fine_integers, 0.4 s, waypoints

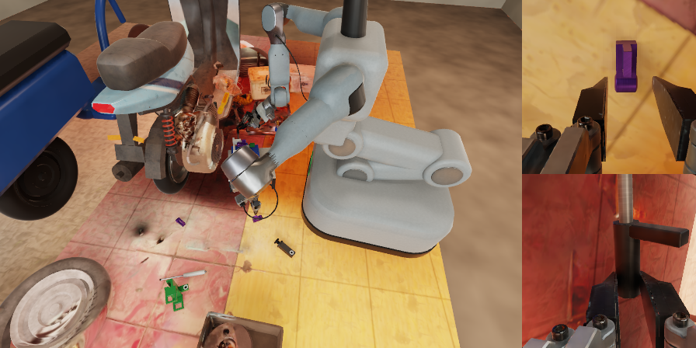R 468 -201 173, 73 21 -65, 61 21 76, 15. L 255 252 87, -1 1 -100, 58 -82 -2, 29. Camera 63 880 1126, 16 -63 -76, -97 -25 0
46782,-20112,17349,14462,19886,8979,1477,25458,25210,8674,-29777,-9438,122,2879

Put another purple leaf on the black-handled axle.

46789,-20117,17329,14466,19887,8984,0,25480,25097,3210,-29936,-9623,-89,1820
